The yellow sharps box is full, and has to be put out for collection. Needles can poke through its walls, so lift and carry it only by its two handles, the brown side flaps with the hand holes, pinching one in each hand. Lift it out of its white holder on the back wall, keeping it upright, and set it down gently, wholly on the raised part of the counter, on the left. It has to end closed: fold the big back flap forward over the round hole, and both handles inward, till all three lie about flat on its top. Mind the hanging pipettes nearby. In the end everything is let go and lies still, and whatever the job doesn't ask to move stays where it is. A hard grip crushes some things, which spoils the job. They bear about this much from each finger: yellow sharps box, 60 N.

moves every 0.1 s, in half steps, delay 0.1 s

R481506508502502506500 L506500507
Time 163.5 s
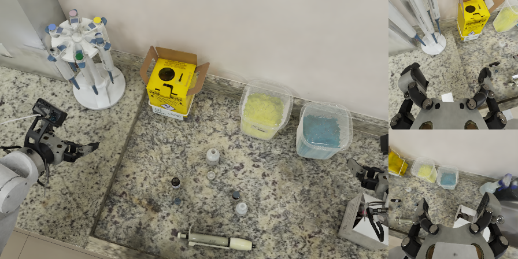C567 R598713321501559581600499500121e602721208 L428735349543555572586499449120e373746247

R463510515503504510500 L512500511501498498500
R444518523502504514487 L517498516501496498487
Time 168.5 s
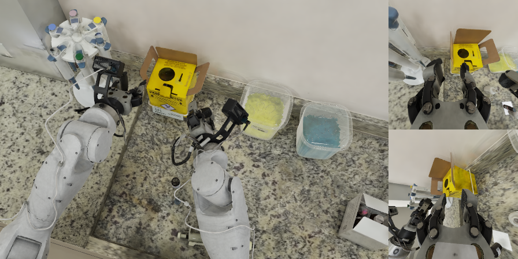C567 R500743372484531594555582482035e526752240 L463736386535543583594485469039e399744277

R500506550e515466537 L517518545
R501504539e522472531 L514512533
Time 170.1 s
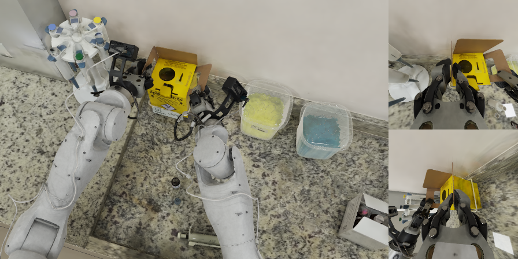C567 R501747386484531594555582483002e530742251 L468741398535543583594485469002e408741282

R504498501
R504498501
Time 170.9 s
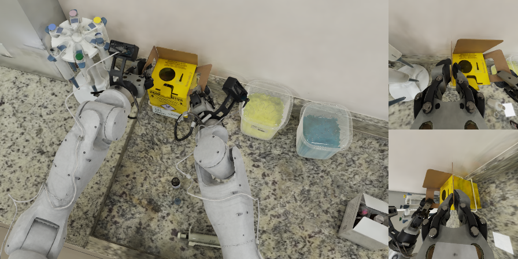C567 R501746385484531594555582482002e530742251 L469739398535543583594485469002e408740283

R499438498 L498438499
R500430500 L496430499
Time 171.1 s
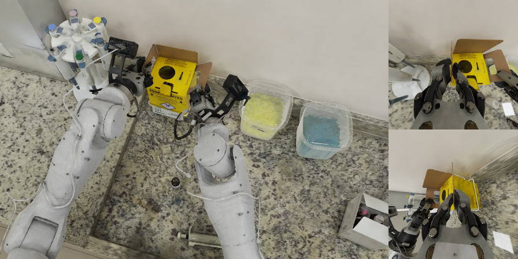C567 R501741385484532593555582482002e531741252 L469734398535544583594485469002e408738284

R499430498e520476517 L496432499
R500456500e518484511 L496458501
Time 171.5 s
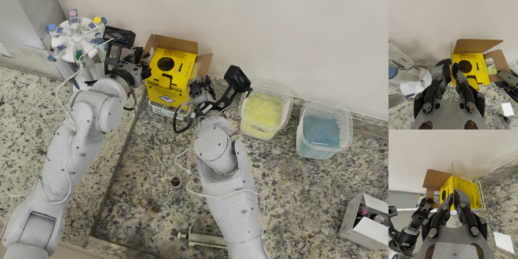C567 R501732385484531594555582483002e533738254 L469725397535543583594485469002e408735287

L496500501
L496500501
L496500501
L496500501
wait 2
R494498487 L492500488
R490498472 L486498473
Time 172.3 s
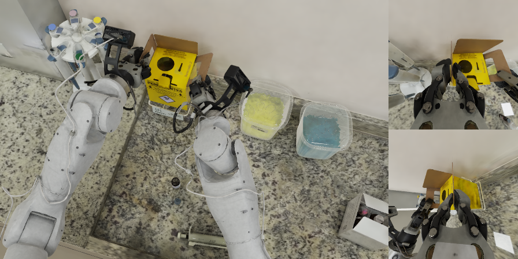C567 R500731384484530594555582483002e533739253 L468725396535543583594485469002e407736286

R482500453 L478498452
R475500443 L470500440499498498499
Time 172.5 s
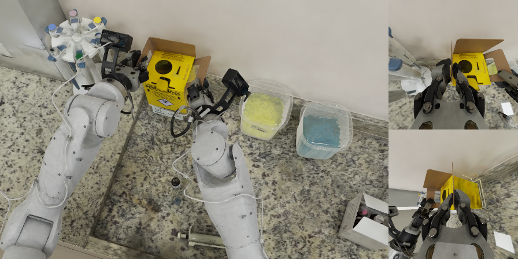C567 R498731379484530594555582483002e533742251 L466725392535543583594485469002e404738284

R479502450 L472500448
R478502452499496498500 L470500448499496498499
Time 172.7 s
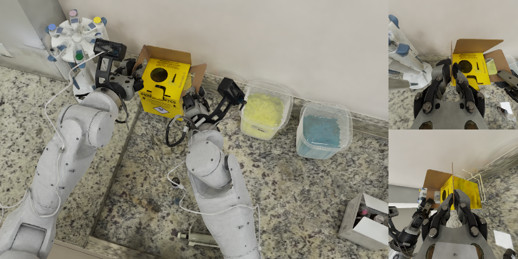C567 R495731374483531594555582483002e533745248 L463725386534543584594484470002e400740281

R473500450499494498500 L465500444499494496499
R470498448 L460498443499496496499
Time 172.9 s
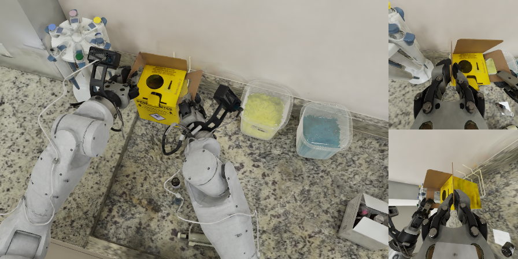C567 R492731367481531593556582484002e533749245 L459725379533543584594482472002e395743277

R464502450500494500500 L456500444498494494499
R463502453500492500500 L452500445500492492499
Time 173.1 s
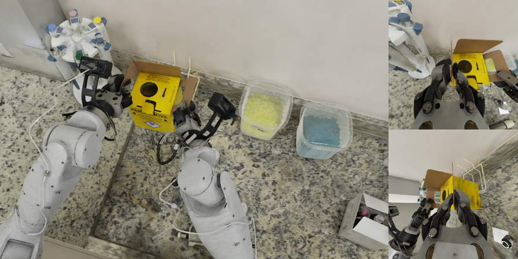C567 R489731363479531593556582485002e533750244 L455724374533543584594480473002e393744273

R464502454500494500500 L453502447500492492499
R458502458500494500500 L450502450498492492499
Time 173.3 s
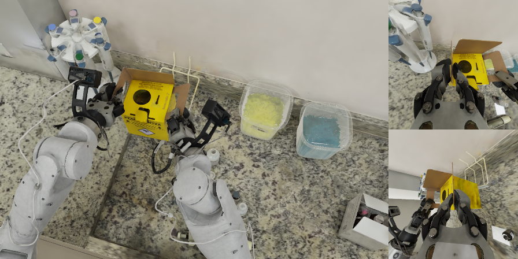C567 R485731359477531592556582487002e533752242 L451724369532542585594477476002e389746269

R455502461500492500500 L446502451498492492499
R456500463501492502500 L444502452498492492499
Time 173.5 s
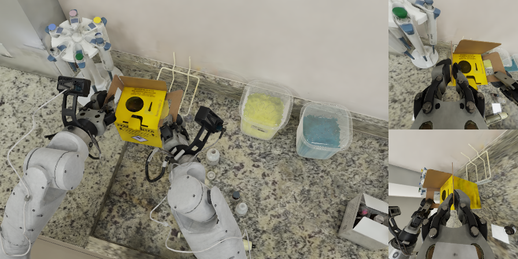C567 R480731354474531591557582488002e532754240 L446724364531542585594474479002e386748263

R452502466501492502500 L443504454498490492499
R450504467500492500500 L441506457500490492499
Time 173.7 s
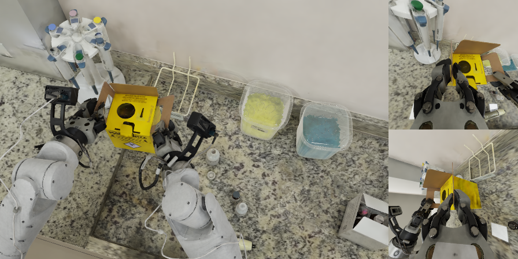C567 R475731351471531591556582490002e531755239 L440725359529542586594471482002e383749258

R451502469500494500500 L442506459500490492499
R448502472500494500500e466508485 L439506462500490492499e477508436
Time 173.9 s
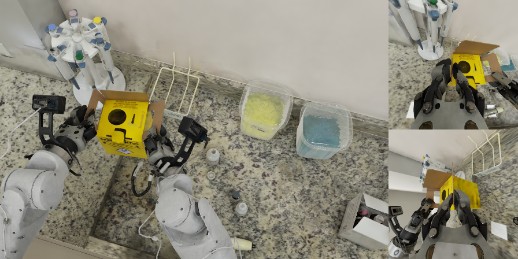C567 R470732347468531590557582492002e529755237 L434725355528541587594469485002e381750252

R445504475500492500500e464506486 L435506463499490490499e482510432
R445506477501490502500 L435510463497490490499
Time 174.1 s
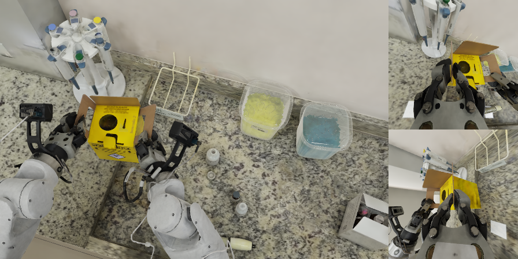C567 R464732344466531589557582494002e526756236 L428726351527541587593465488002e379752245

R444510481501490502500 L434512467499488490499
R441512484500490500500 L432514468499488490499
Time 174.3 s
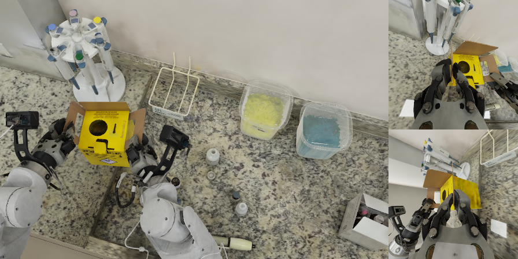C567 R458733342462530588557582496002e524756235 L422726347525540588592462491002e379753238

R441512484498490501500 L433514470499488488499
R442516488500490500500 L432518474500486487499
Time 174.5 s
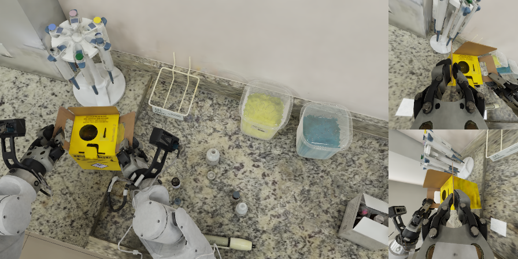C567 R452734340459530586557582498002e522756235 L415728344524540589591458495002e381755232

R439520493500490500500 L431524477500486487499
R442524494498490501500 L435526478499486488499
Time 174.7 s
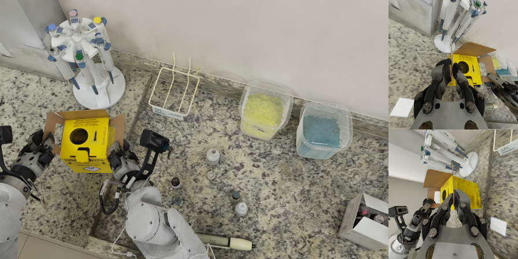C567 R446736340456530585557582501002e520756235 L409730342522538590589454498002e384757226

R451528498498490501500 L445532483499488490499
R463532501498492501500 L457536490500492492499
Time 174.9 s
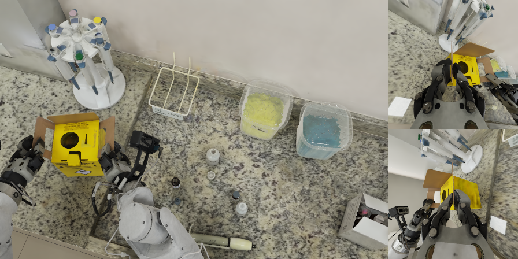C567 R441738339452530583557582503002e518756234 L403732340519537591587451502002e387758221

R471532500 L464534492500494492499
R479522500500498500500 L475524495498494494499
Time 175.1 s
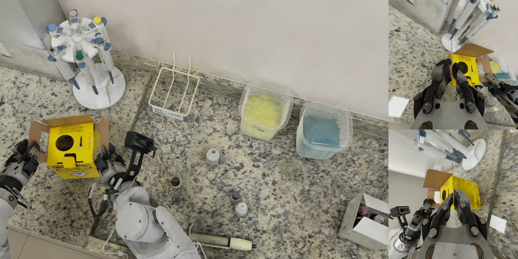C567 R438741339451530582556582503002e517756234 L400735339519537591586449503002e389758218

R490522501 L485524498
R494520502e511502503 L492524500
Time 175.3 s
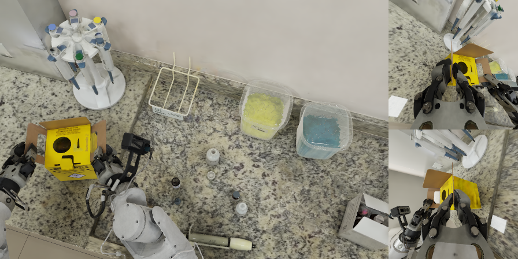C567 R437743339450530582556582504002e517756234 L398737339518537591586449504002e390759216

R496520501e514500504 L494526500
R499518502 L496520499
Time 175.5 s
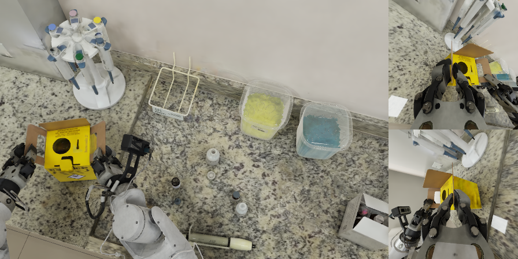C567 R436745339450530582556583504002e517756234 L398739339518537591586448504002e391759215

R499514502 L496518499
R501512502 L498516499
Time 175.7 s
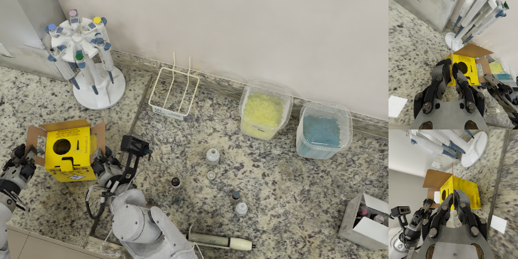C567 R436747339450530581556583504002e518756234 L397740339518537591586448504002e391759215

R502514501 L498516501
R502514501 L498518501
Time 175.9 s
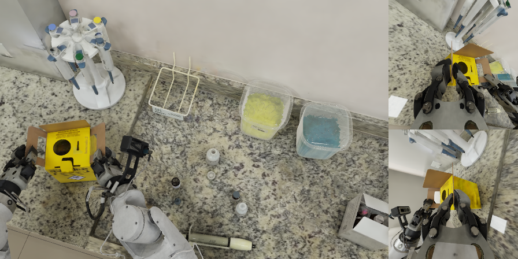C567 R436747339450530581556583504002e518756233 L397741339518537591586448504002e392759214

R502514501e514500506 L498518501
R502510501e515498508 L498512499
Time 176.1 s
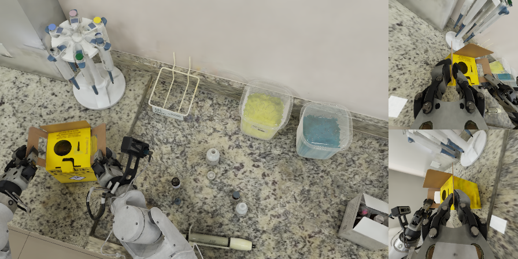C567 R436749339450530581556583504002e519756234 L397743339518538591586448504002e392759213

R503504503 L498506501
R501504502 L498506501
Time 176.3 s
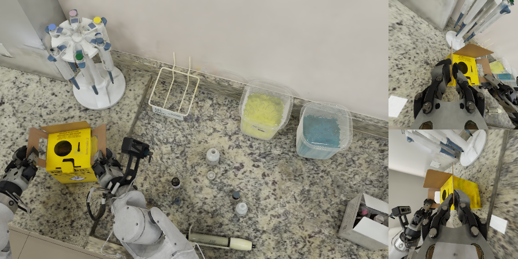C567 R436749339450530581556583504002e520756234 L397743339518537591585448504002e392759213

R502504501 L498504501
R503504503 L500504500
R503504503 L500504500
R502504501 L498504501
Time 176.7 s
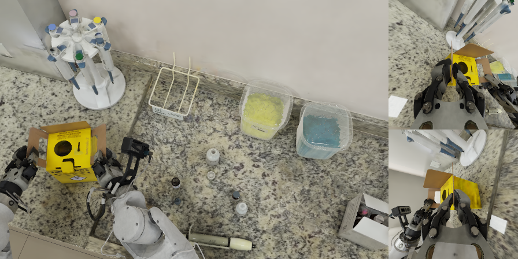C567 R436749339450530582556583504002e520756234 L397743339518537591585448505002e392759213

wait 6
R502502501498500501514 L500502500499500498514
R502502501498500501508 L500502500499500498508
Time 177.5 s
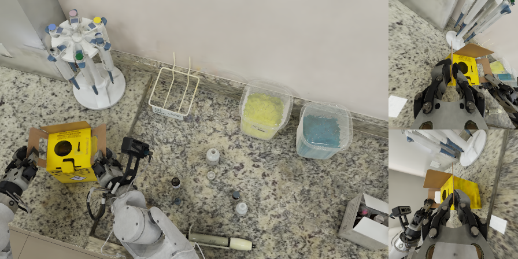C567 R437749340451530582556582503007e520756234 L397744339517538591585448506007e392759213

R506494500500498500516 L500494500498502501516
R509484495500498500511 L500486500497504503511
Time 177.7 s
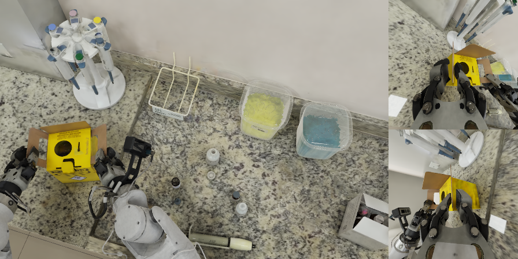C567 R437750340451531582557582503013e521756234 L396744339517539591585448506013e392759214

R532470497501498502509 L487468504489510512509
R547458496 L479454508480514518500
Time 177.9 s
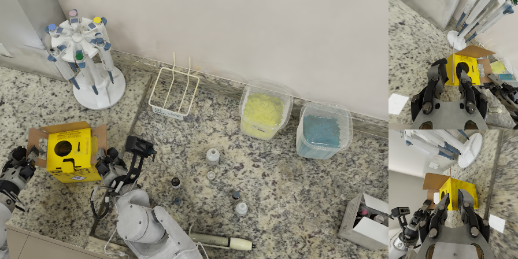C567 R440748339451531581557582503021e523757235 L395742339519543588587451506021e387757218

R535468498 L484446517479514521500
R512480497e519496509 L498452521479516521500
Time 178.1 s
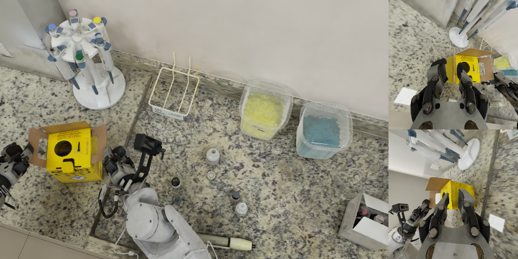C567 R445744340451530582557582503022e526757235 L393737340519552583591458506022e378752225

R496492495e512496507 L519460528477518521493e394402579
R497494497 L534470530479516521493e402388571
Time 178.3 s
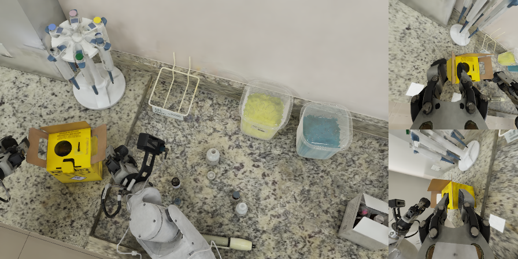C567 R446744340451530582556583503022e527756236 L394732343520559578593464503020e368744234

R493496496 L524488518484512517500
R494496495 L520492513486510510494
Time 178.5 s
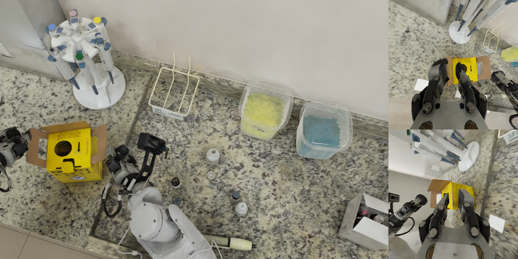C567 R446744340451530582556582503022e528756236 L397731346518565574596471502016e361735239

R494496495 L523490514486510510495
R493496496 L521488515488510510500e461412530
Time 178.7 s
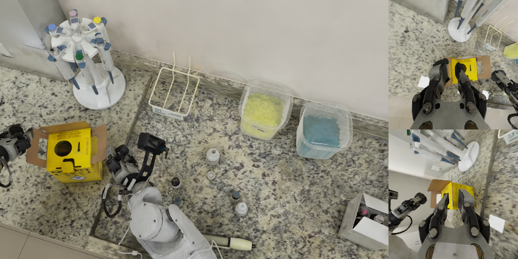C567 R446744340451530582556583504022e528756236 L398730347518569570597474500011e357728243

R495498497 L517492509490508507500e464414519
R497498497 L508500506490504509500
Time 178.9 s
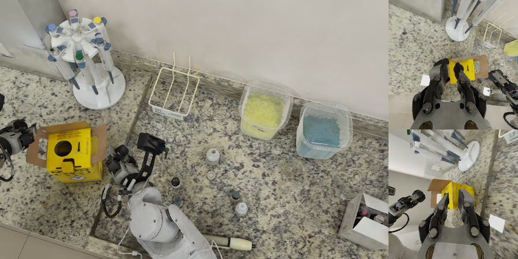C567 R446744340450530581556583504022e528756236 L400728349519572567597476498011e354721246

R498498499 L507504502493504506500
L509500502495504504500
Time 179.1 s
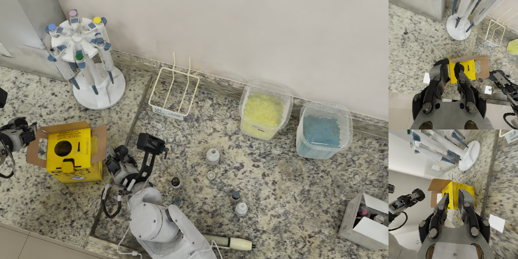C567 R445743339450530581556583504022e528756236 L401728349517574565598479498011e353716248

L511498503493504504500e488450510
L512496505493504506500e487440512
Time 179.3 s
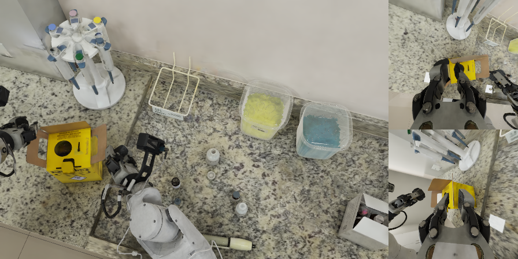C567 R445743339450530581556583504022e528756236 L402727350518575564598479497011e352712249

L507500504493504506500
L507502502495504504500
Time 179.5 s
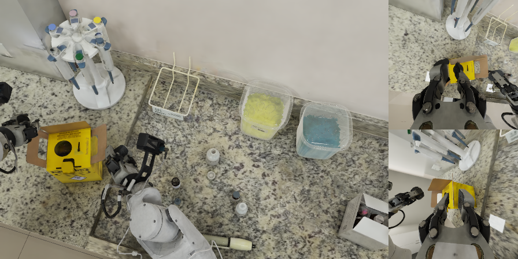C567 R445743339450530581556583504022e528756236 L403727351517576562598481497011e351708250

L504502501
L503502497
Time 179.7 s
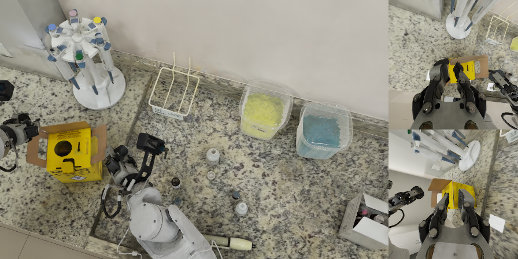C567 R445743339450530581556583504022e528756236 L402727351516577562598482496011e351706250

L503504497
L505504496
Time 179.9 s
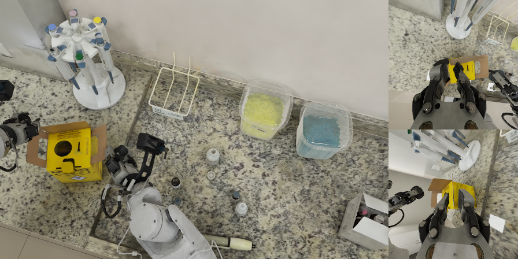C567 R445743339450530581556583504022e528756236 L403727351516577562598482496011e351706250

L505504496
L503502497
hold
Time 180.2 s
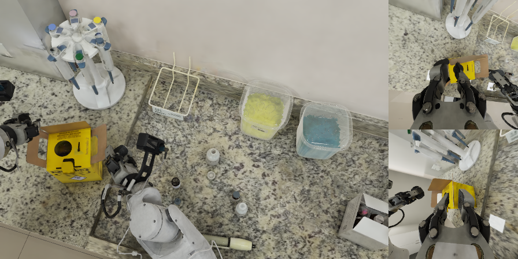C567 R445743339450530581556583504022e528756236 L403727351516577562598482496011e351704251

hold
R504506501498494494500 L524496516
R507512504496486487500 L548492534
R517516509495482483489 L541502548499498504489
